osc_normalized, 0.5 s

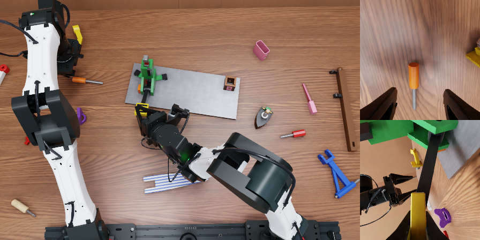R 344 139 83, 76 61 -22, -32 5 -95, 10. L 492 353 74, 5 9 -99, 99 -13 4, 48. Camera 27 32 912, 33 -1 -95, -2 -100 0

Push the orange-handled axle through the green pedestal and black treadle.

[0.000, 0.000, 0.000, 0.000, 0.000, 0.000, 1.00, -0.002, 0.005, -0.120, 0.004, 0.011, 0.007, -0.06]
